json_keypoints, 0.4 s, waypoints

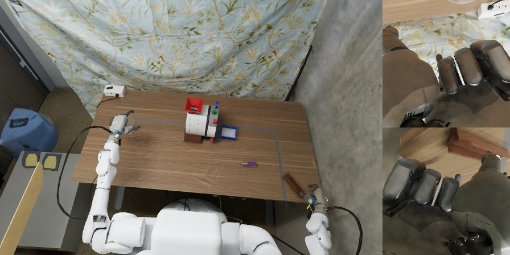R 324 -612 71, 44 25 -86, -50 87 -1, 52, tips -43 -142 236, -38 -206 236, -9 -152 134, 12 -153 130, 32 -157 124. L 636 368 206, 57 -28 -77, 79 45 42, 82, tips -65 124 228, -66 222 228, -23 155 127, -2 156 126, 18 164 119. Camera -106 5 1329, 54 2 -84, 6 -100 1
{"right": {"points": [271.0, -641.7, 174.2, 341.9, -643.3, 71.0, 306.1, -581.3, 70.3], "thumb": [-42.6, -142.1, 235.6], "index": [-38.1, -205.9, 236.3], "middle": [-9.4, -151.7, 133.9], "ring": [12.0, -153.3, 129.6], "little": [31.9, -156.6, 123.7]}, "left": {"points": [566.8, 402.2, 298.0, 675.8, 391.3, 227.1, 595.6, 344.9, 184.4], "thumb": [-64.8, 123.7, 227.6], "index": [-65.7, 221.8, 228.3], "middle": [-23.0, 155.4, 127.5], "ring": [-2.0, 156.2, 125.9], "little": [18.4, 164.2, 119.5]}}

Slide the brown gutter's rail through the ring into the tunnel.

{"right": {"points": [271.1, -641.7, 174.3, 342.7, -644.6, 71.1, 305.3, -580.0, 70.3], "index": [-38.0, -205.6, 236.3]}, "left": {"points": [570.2, 471.6, 264.3, 676.2, 461.7, 187.2, 596.8, 394.4, 161.3], "thumb": [-65.1, 122.7, 227.4], "index": [-66.1, 223.0, 228.0], "middle": [-23.0, 155.3, 127.6]}}
